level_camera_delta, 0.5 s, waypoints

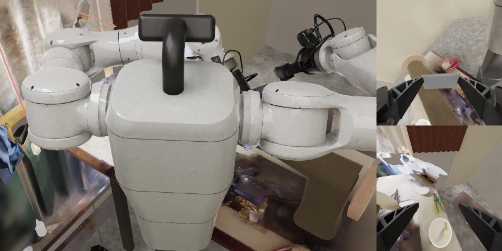R 281 804 1003, -38 65 66, 82 -10 56, 89. L 162 798 738, 48 64 -60, -87 44 -22, 83. Camera 1093, 0 72 69, 100 0 0

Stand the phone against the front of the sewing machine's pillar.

R462414482539446502500 L479410660466456460485
